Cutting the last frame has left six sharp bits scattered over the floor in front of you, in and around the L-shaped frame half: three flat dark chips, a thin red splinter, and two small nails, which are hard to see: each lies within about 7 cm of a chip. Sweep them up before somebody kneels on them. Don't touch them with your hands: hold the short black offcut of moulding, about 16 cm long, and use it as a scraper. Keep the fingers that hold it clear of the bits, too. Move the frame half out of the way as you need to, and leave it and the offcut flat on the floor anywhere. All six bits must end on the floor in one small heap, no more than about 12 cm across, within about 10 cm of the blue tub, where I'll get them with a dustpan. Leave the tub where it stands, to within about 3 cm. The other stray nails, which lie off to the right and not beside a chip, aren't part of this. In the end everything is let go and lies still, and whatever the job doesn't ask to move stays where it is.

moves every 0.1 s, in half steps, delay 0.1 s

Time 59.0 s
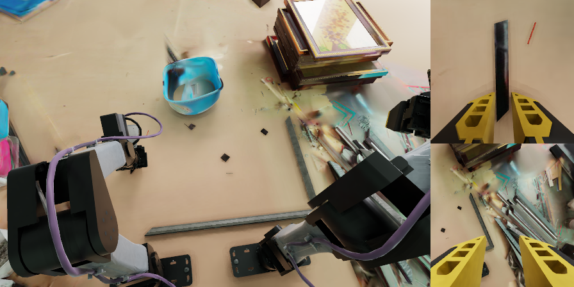C561 R602602318512589544596501472045 L436668329482591537598512517021

L510510532500496502490
L520510522496496501490
L529510517494496501490
L542508516492496499490
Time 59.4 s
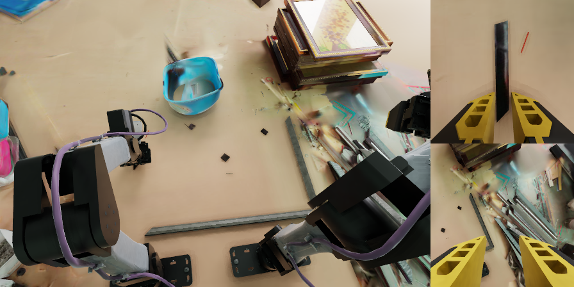C561 R602602318512589544596501472045 L438668333481591538598513517021

L548512513490494498490
L551510509492494499490
L551506509492494501490
L550506507492494501490
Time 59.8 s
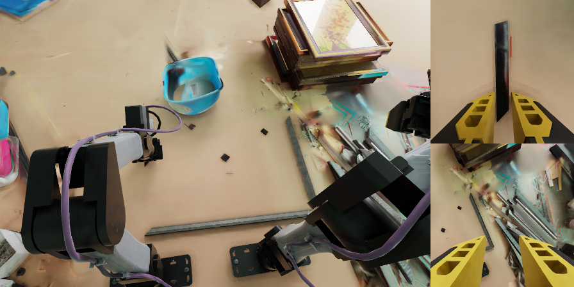C561 R602602318512589544596501472045 L447668336482591538598513516021

L549508509492494501490
L549510511494492501490
L548508513494492501490
L550508513496492501490
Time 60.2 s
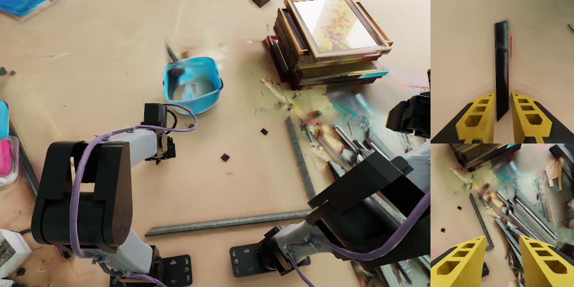C561 R602602318512589544596501472045 L458668337482591537598513516021

L552506514496494501490
L552506515496494501490
L552508517496494501490
L548510517496492501490
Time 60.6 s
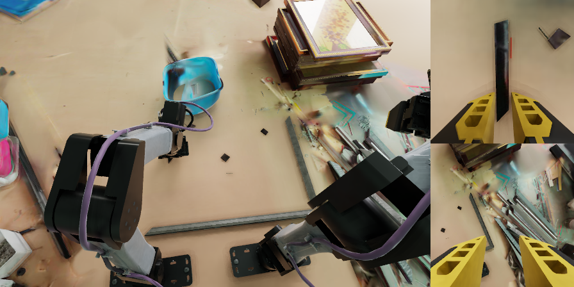C561 R602602318512589544596501472045 L466668339482591536598513516021

L542512516496492501490
L534510512496494501490
L523508510496494499490
L519508507496496499490
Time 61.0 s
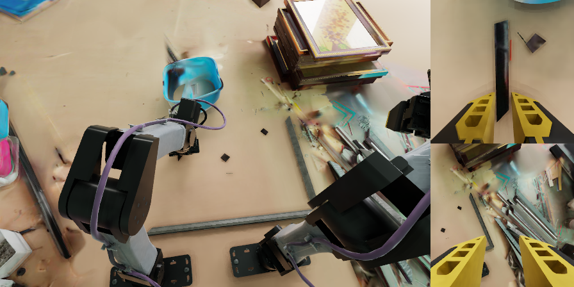C561 R602602318512589544596501472045 L473668341481591536598513517021

L519506509496496499490
L523506510
L523506510
L521506510
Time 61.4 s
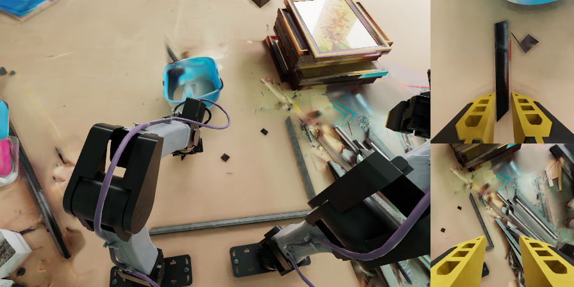C561 R602602318512589544596501472045 L475668341481591536598513518021

L521506510
L517506509
L511506508
L504506509
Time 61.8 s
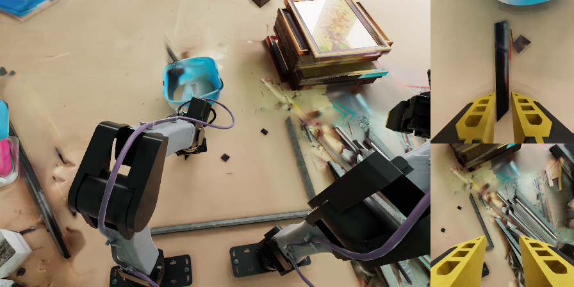C561 R602602318512589544596501472045 L478668341482592536598512518021

L503506509
L503506509
L500500500500500500490
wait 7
L486472498
L472442495
L470426486500504500490
L472412485502506500490
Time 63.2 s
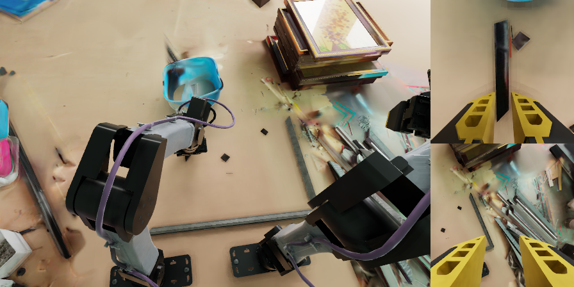C561 R602602318512589544596501472045 L478667339483593533598512517021

L491424480506522499490
L512444470506536499490
L528466458506548499490
L541476454505554497490
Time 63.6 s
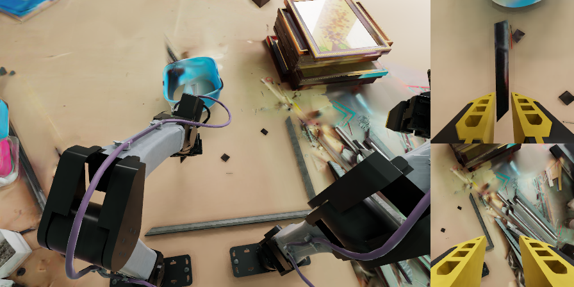C561 R602602318512589544596501472045 L477659333489593534599510507021

L553476457507558495490
L557472464511558494490
L557470466514558492490
L557472468514556492490
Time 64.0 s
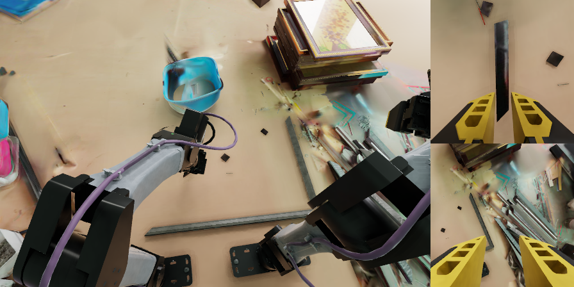C561 R602602318512589543596501472045 L484660321500595531598507479021

L558472470514556490490
L561472468514556490490
L563472467512556490490
L563474465512558488490
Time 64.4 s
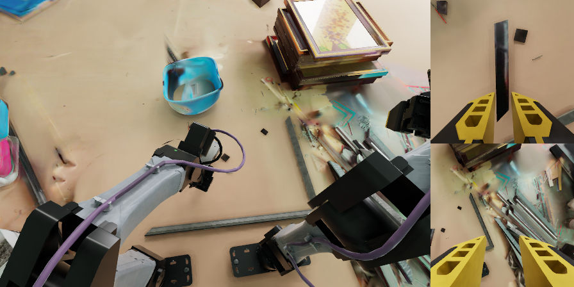C561 R602602318512589543596501472045 L492659311512595529588504453021

L562476462510556488490
L558478458510556490490
L558480460510556490490
L556482459508556487490
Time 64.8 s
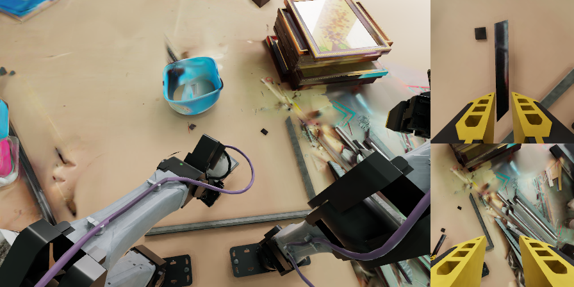C561 R602602318512589543596501472045 L501659302523594524572500430021

L543498475508542489490
L532510490510530492490
L523518510512516492490
L521518528514510490490
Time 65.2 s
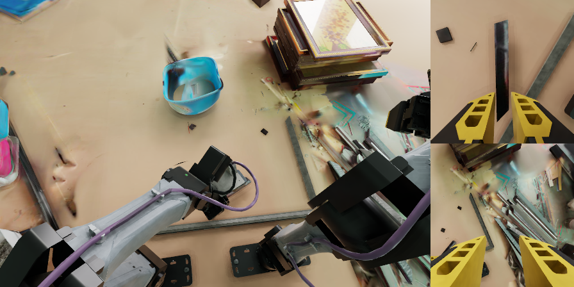C561 R602602318512589543596501472045 L504662294528594516556497417021

L522516538514506488490
L522504538516504489490
L521500540516502489490
L515500541516502489490
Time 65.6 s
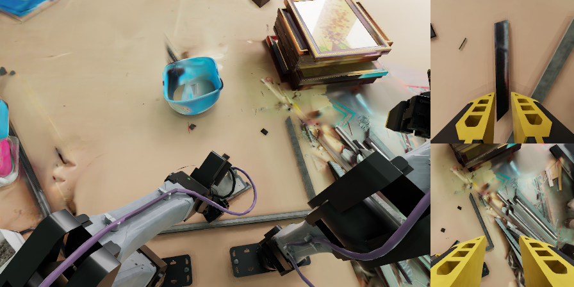C561 R602602318512589543596501472045 L505667294529594515554497416021

L513502541514502490490
L507504538512500492490
L506506536511500496490
L502510533509500496490
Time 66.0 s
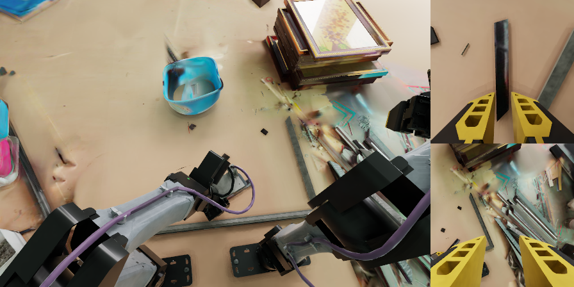C561 R602602318512589543596501472045 L506668297533593517553497415021

L501508529509500497490
L501508529509500497490
L501508529510500500490
L501508529510500500490
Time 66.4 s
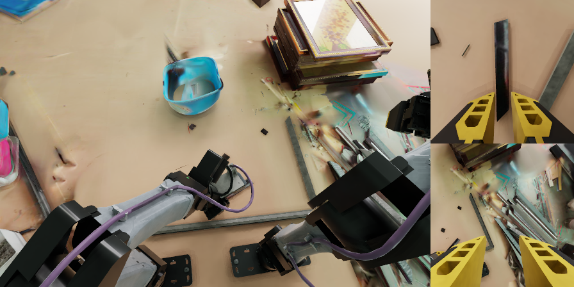C561 R602602318512589543596501472045 L506668297534593517553496415021

L501508529510500500490
L501508529510500500490
L501508529510500500490
L501508529510500500490
L499508526510500500490
L499512530508500501490
L498510534508500503490
L493506541507500505490
L488502547509500506490
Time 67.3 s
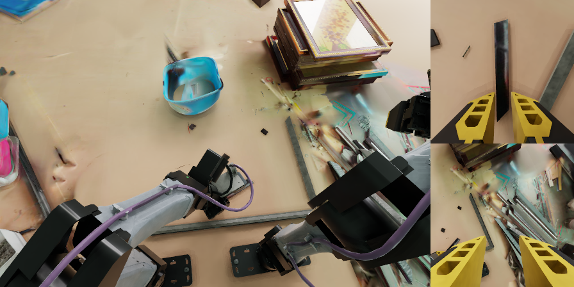C561 R602602318512589543596501472045 L507668298535592516552496415021

L479504551504498509490
L472500554504498511490
L464498563504498513490
L460500566504498513490
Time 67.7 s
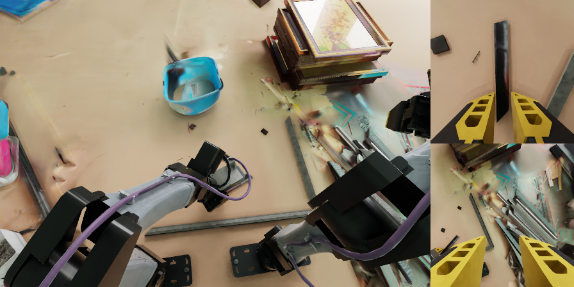C561 R602602318512589543596501472045 L505668303535592516552495415020

L457500568504496513490
L455504567504496511490
L456504565504496511490
L454504565504496511490
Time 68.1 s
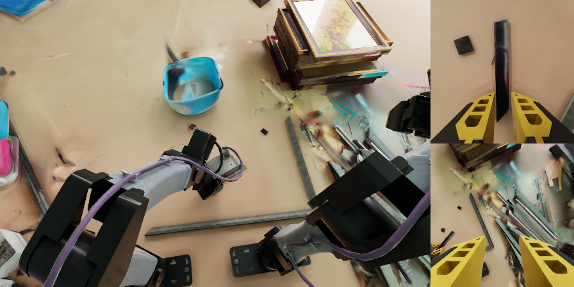C561 R602602318512589543596501472045 L501668310534593516554495416020

L454502563504494511490
L452504563504494511490
L450504562504494511490
L450498564504492511490
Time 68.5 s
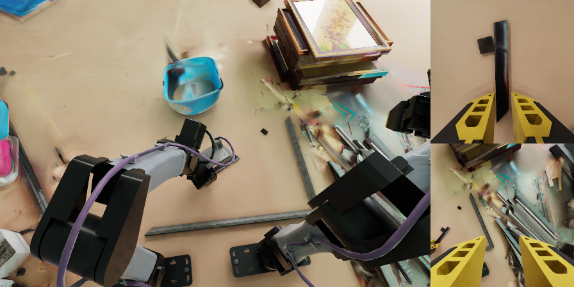C561 R602602318512589543596501472045 L497668317533593518556495417020

L448494562504492511490
L449494560502492511490
L451498560503492509490
L452500563503492509490
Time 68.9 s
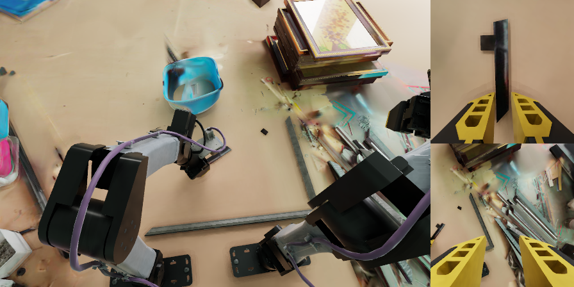C561 R602602318512589543596501472045 L491669325531593519560497420020

L452500563503492507490
L451498560503492507490
L449498560503494507490
L449496560503494507490
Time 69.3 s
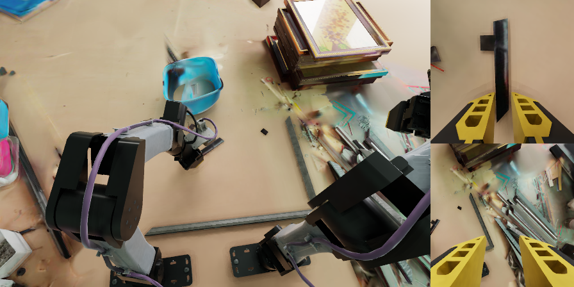C561 R602602318512589543596501472045 L485669332530593520563497423020

L449496560503494507490
L449496560503496507490
L449500556503498507490
L454500553503498507490
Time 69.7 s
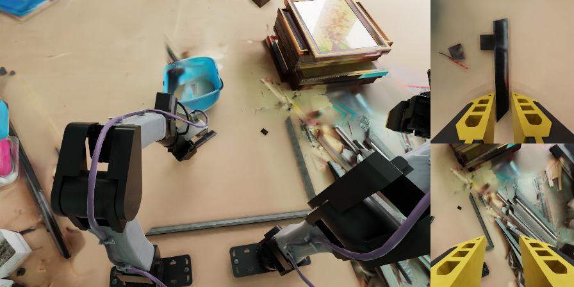C561 R602602318512589543596501472045 L480669339529593521566497425020

L457500545503498507490
L467504535501500506490
L470506531
L470506529
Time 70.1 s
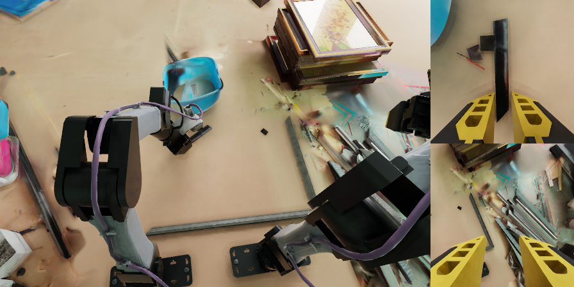C561 R602602318512589543596501472045 L476669343528593522566498425020

L468506529
L466506530501498506490
L464504530501498506490
L464504530501498506490
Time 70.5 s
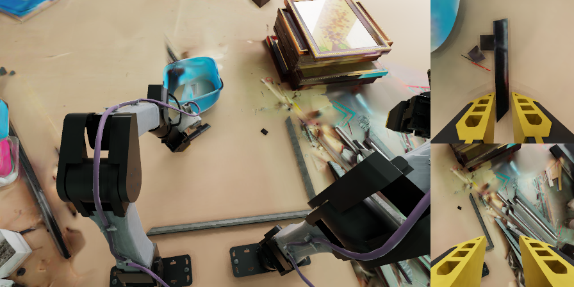C561 R602602318512589543596501472045 L475669345529593522565498424020

L467504525501498506490
L472504521501498506490
L476504518501498506490
L477504516501498506490
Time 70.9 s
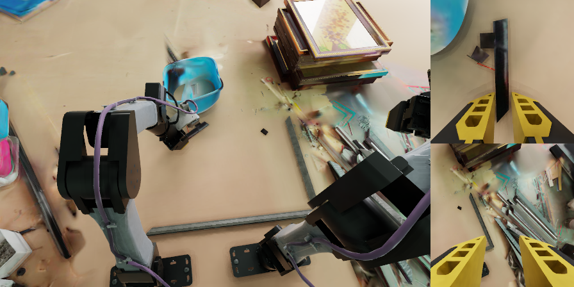C561 R602602318512589543596501472045 L473669347529593522565498424020

L477504516501498506490
L500500500500500500490
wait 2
L496500501
L496500501
L496500501
L496500501
hold
L508472489
L518444479
L534424472500496500490
L547408474504494501490
L568424486506486501490
L577450490506476501490
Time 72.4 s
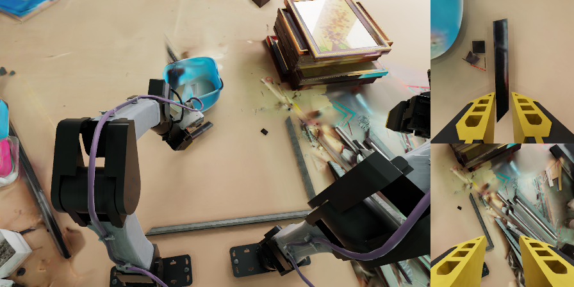C561 R602602318512589543596501472045 L479661343529593521565497424020

L583474493504468503490
L553480501504470501490
L552474517510468502490
L558468529516464501490
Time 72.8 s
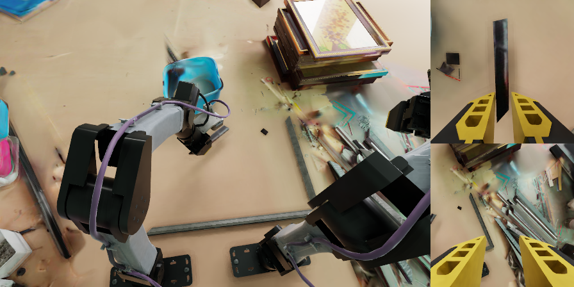C561 R602602318512589543596501472045 L492660337526595517571493430020

L574466532518462501490
L567466532521470498490
L567464536521468498490
L569464543523464498490
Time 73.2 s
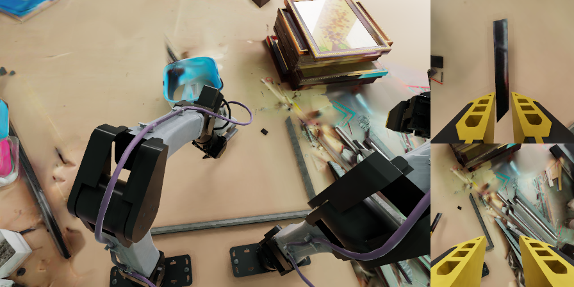C561 R602602318512589543596501472045 L503660334522596519579494438020

L583464545523462498490
L577464548523470496490
L576470550521468496490
L577476548519464497490
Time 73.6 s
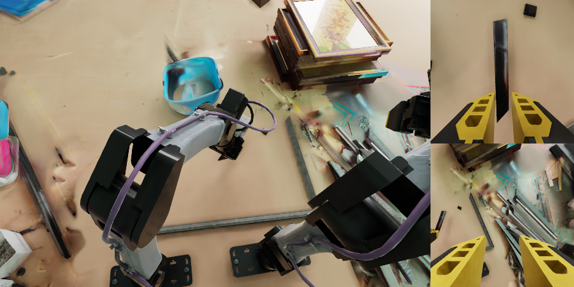C561 R602602318512589543596501472045 L514659333518596523585496448020

L589476547519460497490
L574476538517468497490
L572476531514468499490
L570478529514464501490
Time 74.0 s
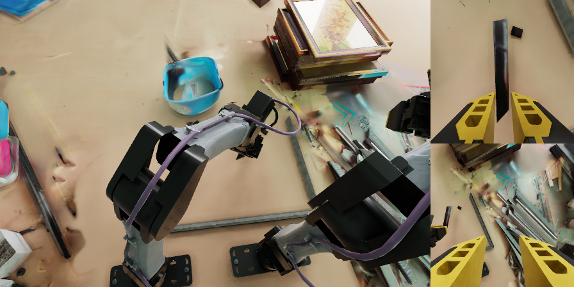C561 R602602318512589543596501472045 L526658335516595528591497458020

L582480531514460501490
L567482522514468501490
L566484520512468500490
L565482522512464502490
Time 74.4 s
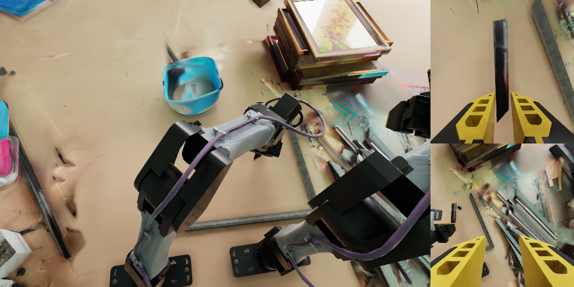C561 R602602318512589543596501472045 L538658335512594531595498470020

L581482527512462502490
L563484522512468502490
L547500512512474502490
L530514514511474504490
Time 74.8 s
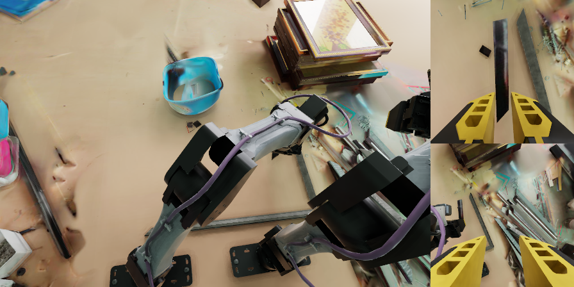C561 R602602318512589543596501472045 L550658336508594533598498482020

L519528520511480504490
L511530526512484502490
L508522524512490500490
L510516526514492499490
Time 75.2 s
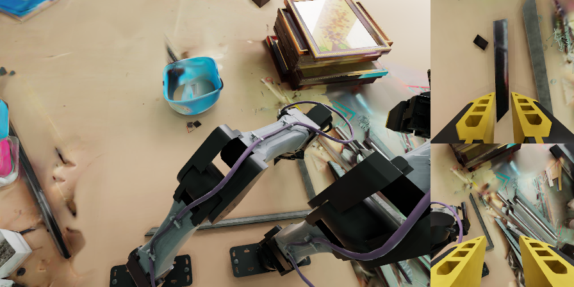C561 R602602318512589543596501472045 L551664334503595531599501489020

L510518526516494499490
L508522526514494501490
L508520526514494501490
L510518526514496499490
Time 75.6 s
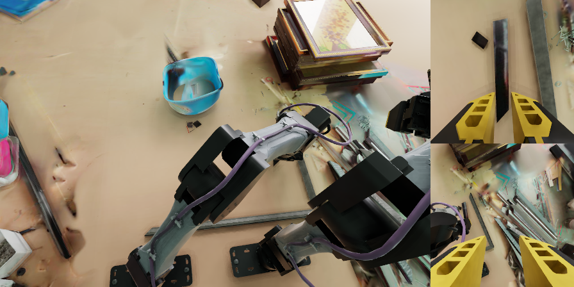C561 R602602318512589543596501472045 L551666335503595532599501490020

L510516526514496499490
L508518526514496499490
L508514526514496499490
L506514523514496501490
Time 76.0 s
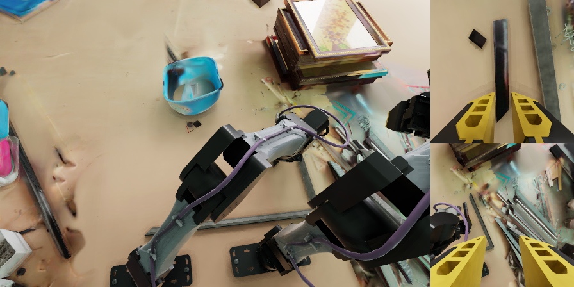C561 R602602318512589543596501472045 L552668335503594533600500490020

L504512521512496500490
L504510521510496502490
L505510519510496502490
L503510519510496502490
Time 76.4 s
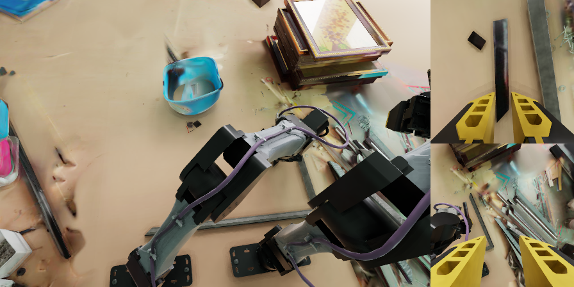C561 R602602318512589543596501472045 L552668336504594534600500490020

L503510519510496502490
L503510519510496502490
L503510519510496502490
L503510519510496502490
L503508517508496501490
L502506511506498501490
L503504509
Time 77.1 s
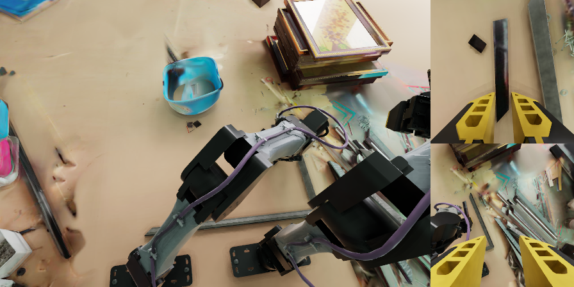C561 R602602318512589543596501472045 L552669337503593536600500491020

L503504509
L503504509
L503504509
L503504509
L503504509
L503504509
L503504507
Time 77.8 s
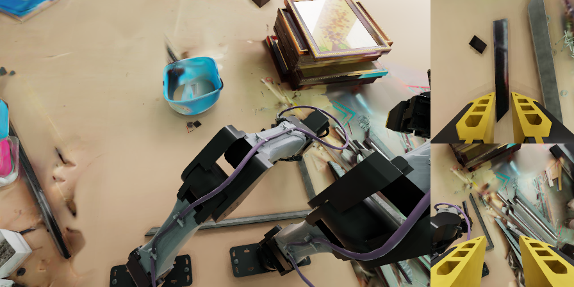C561 R602602318512589543596501472045 L552669337502593537600501491020

L503506507
L499508506
L493510505498498500490
L486512501496498499490
L478514498494500499490
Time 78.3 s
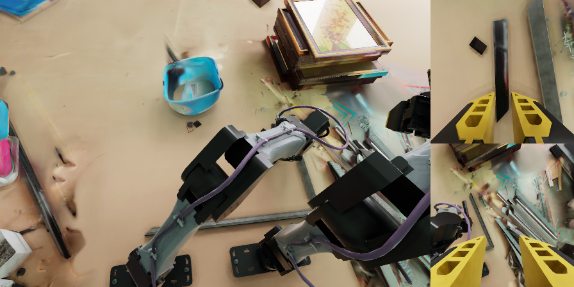C561 R602602318512589543596501472045 L552669337502593538600501491020

L464516498492500501490
L450516495490500500490
L430512493487500502490
L410510490485500505490
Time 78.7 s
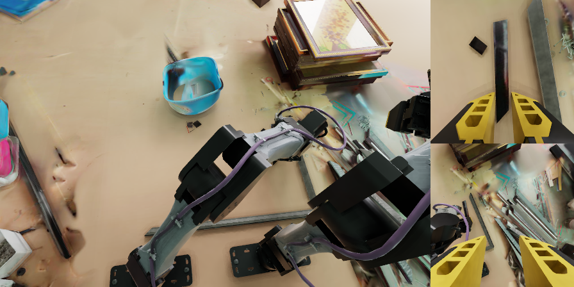C561 R602602318512589543596501472045 L551669338505592538600498491020

L399506488486500510490
L398510482484502509490
L403508474484504509490
L408506471482506507490
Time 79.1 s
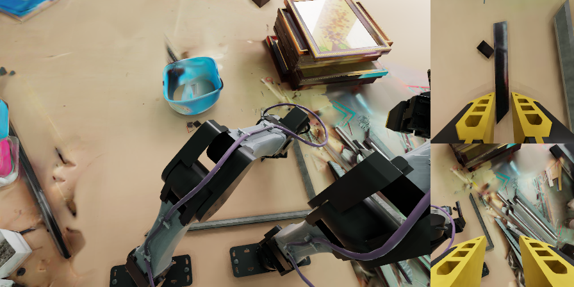C561 R602602318512589543596501472045 L541669340505592540600498494020

L408506469482506507490
L408508469482504507490
L412508470483504505490
L416510471483506505490
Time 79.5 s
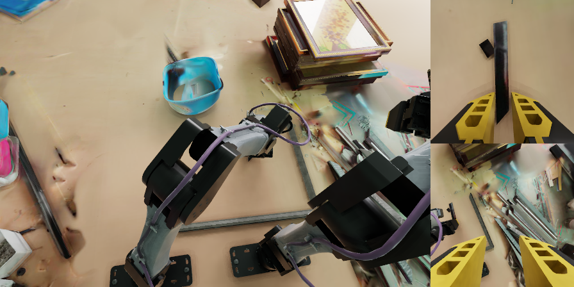C561 R602602318512589543596501472045 L530669340504592540600498494020

L416508471483506505490
L416508469483506505490
L416504469481506505490
L417502467481506505490
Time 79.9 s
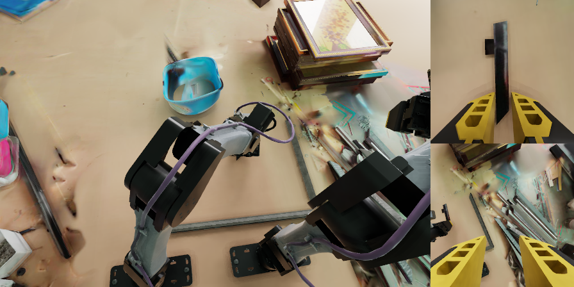C561 R602602318512589543596501472045 L521669341504591540600499494020

L419498467481506505490
L421496465483506503490
L425496466483508503490
L427494466486508501490
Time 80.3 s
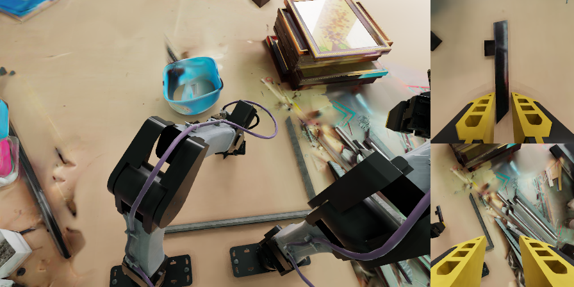C561 R602602318512589543596501472045 L510669342502592539600500495020

L428496469486508501490
L430498469486508499490
L451502469486508499490
L455500469488508500490
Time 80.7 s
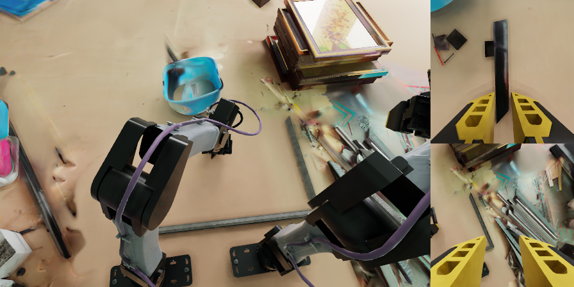C561 R602602318512589543596501472045 L501669342501593538600501495020

L457496468488508500490
L453496467488506500490
L459494468488504500490
L467496468488504500490
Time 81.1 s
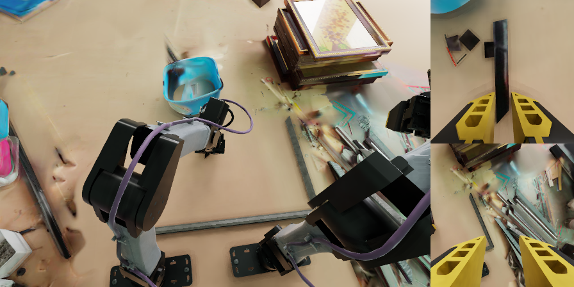C561 R602602318512589543596501472045 L496669343502593538600501494020

L472492466488506500490
L467492468488506500490
L465490467488504500490
L465488467488504500490
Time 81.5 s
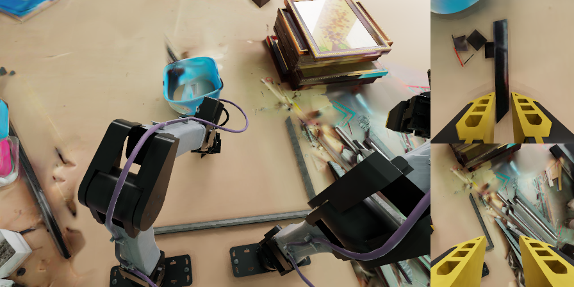C561 R602602318512589543596501472045 L493669343502593538600501493020

L470486466488504500490
L476486465488504498490
L482486466488504498490
L486486465488504498490
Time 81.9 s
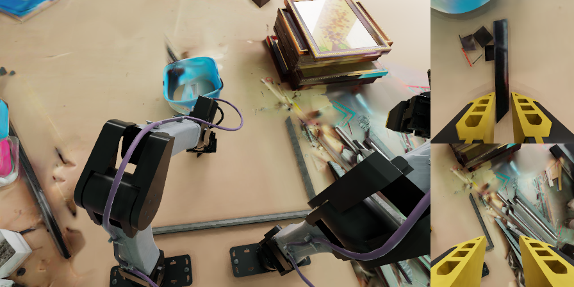C561 R602602318512589543596501472045 L490669343501593537600501494020

L488486465490504498490
L500500500500500500490
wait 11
L519486493496502499490
L541474489494502499490
L559466488492504497490
L576460485491506494490
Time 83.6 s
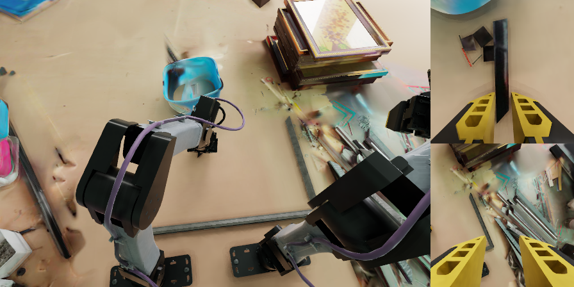C561 R602602318512589543596501472045 L493669343500593536600503493020

L578464486493502495490
L573470489497500495490
L549476488
L540480491
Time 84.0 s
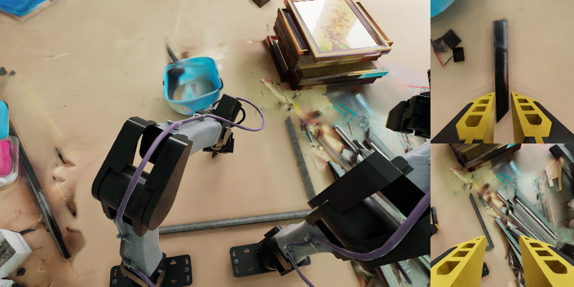C561 R602602318512589543596501472045 L504667341502594535599502490020

L535478496
L540476501
L539476499
L531482499
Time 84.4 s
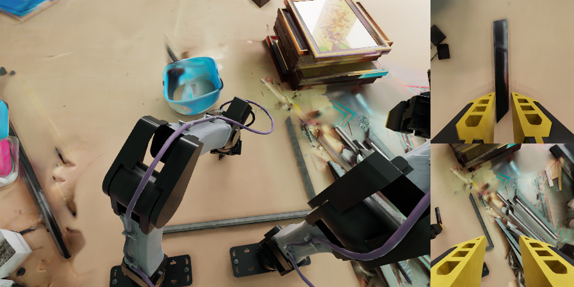C561 R602602318512589543596501472045 L509668341501594534600502491020

L520486500
L516488499
L514494499
L513500498
